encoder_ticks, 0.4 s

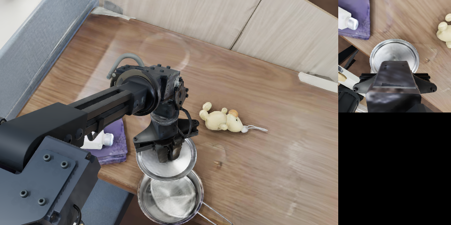R joints 1 2 39 -1 56 -41, 223 -15 70, -12 -7 -99, 68 -73 -3, 11. Camera -4 -120 617, 46 21 -86, 41 -91 0
2063,2072,2495,2033,2688,1577,11

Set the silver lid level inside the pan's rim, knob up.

2004,1957,2612,2011,2660,1436,0
